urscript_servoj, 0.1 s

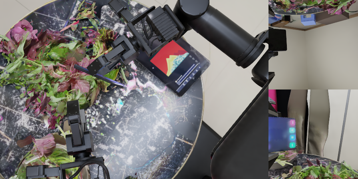R joints -11 -12 5 -88 -99 73 -7, 415 15 231, 22 96 -17, 8 -19 -98, 67. L joints 27 3 10 -121 94 45 2, 386 109 249, 80 -60 -3, -2 -7 100, 94. Camera 200 96 898, 16 -17 -97, -73 -68 0
servoj([-0.1920, -0.2015, 0.0837, -1.5278, -1.7250, 1.2824, -0.1255]) # right
rq_move(95) # right
servoj([0.4715, 0.0500, 0.1685, -2.1069, 1.6464, 0.7800, 0.0401]) # left
rq_move(31) # left

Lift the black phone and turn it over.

servoj([-0.2168, -0.2338, 0.1894, -1.4812, -1.7838, 1.1768, -0.0469]) # right
rq_move(192) # right
servoj([0.4967, 0.0697, 0.1347, -2.1035, 1.6828, 0.7349, 0.0217]) # left
rq_move(33) # left
